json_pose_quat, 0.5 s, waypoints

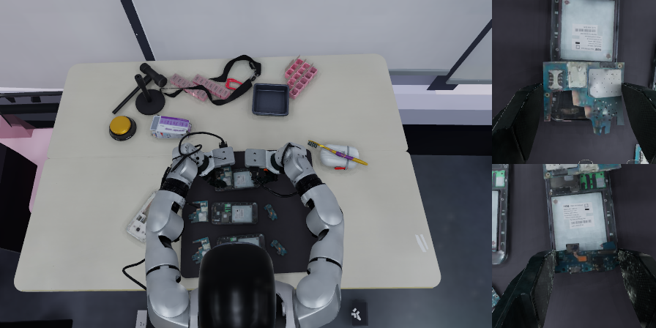R 363 -45 41, 3 57 -82, 100 -4 0, 48. L 363 47 41, -2 -50 -87, -99 -9 8, 59. Camera -1 -19 989, 38 0 -92, -5 -100 -2
{"right": {"position": [0.363, -0.045, 0.041], "rotation": [0.205, -0.690, -0.660, -0.215], "gripper": 0.048}, "left": {"position": [0.363, 0.047, 0.041], "rotation": [0.200, 0.718, -0.646, 0.163], "gripper": 0.059}}

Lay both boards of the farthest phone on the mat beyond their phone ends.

{"right": {"position": [0.368, -0.067, 0.038], "rotation": [0.140, -0.842, -0.442, -0.277], "gripper": 0.037}, "left": {"position": [0.351, 0.106, 0.033], "rotation": [0.205, 0.708, -0.658, 0.156], "gripper": 0.049}}
